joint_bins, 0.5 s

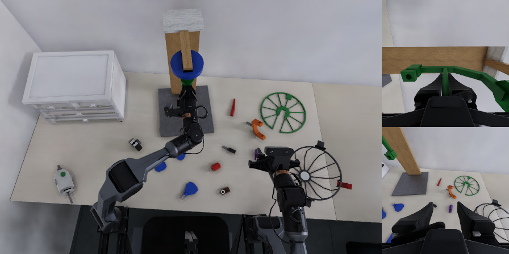R joints -3 44 -43 0 43 0, 244 -278 279, 78 4 -63, 7 -100 3, 54. L joints -53 116 -90 -77 -61 -24, 477 27 327, 99 15 0, 0 -1 100, 10. Camera -6 -3 1088, 37 0 -93, 6 -100 2

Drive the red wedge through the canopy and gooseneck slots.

128 127 129 127 128 128 141 128 127 123 125 129 135 0
